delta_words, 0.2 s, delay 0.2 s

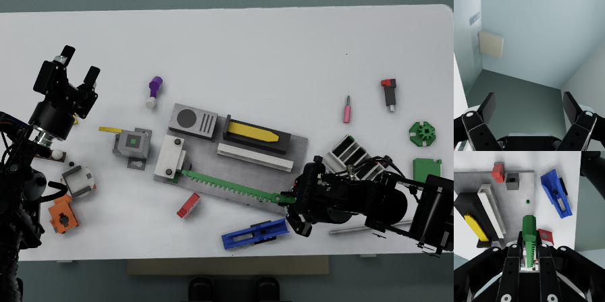R 118 1094 131, -48 87 13, -27 0 -96, 19. L -274 1002 397, 40 -4 91, -29 -95 9, 88. Camera 1243, 0 98 21, 100 0 0

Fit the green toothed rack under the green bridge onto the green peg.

R left 4 down 74 away 5 tipnear 2 ccw 2 tipright 3 close 19
